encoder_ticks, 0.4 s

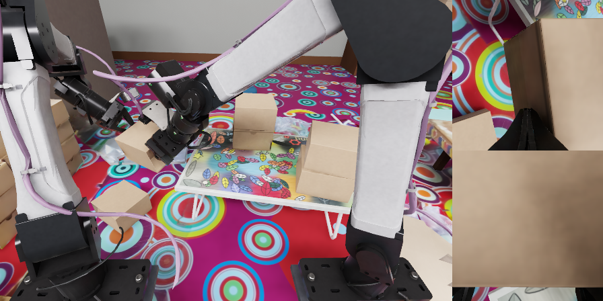R joints 55 104 66 -11 9 -8, 290 140 304, 50 43 -75, 81 -55 21, 72. L joints 21 119 88 -71 43 66, 367 250 304, 11 -69 -71, -68 -58 45, 0. Camera -183 11 623, 82 -3 -57, -2 -100 2
2676,3236,2798,1922,2155,1955,72,2287,3401,3051,1239,2539,2804,0

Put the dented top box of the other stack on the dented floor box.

2745,3460,2960,2077,2203,2003,73,2407,3561,3107,1196,2495,2953,0
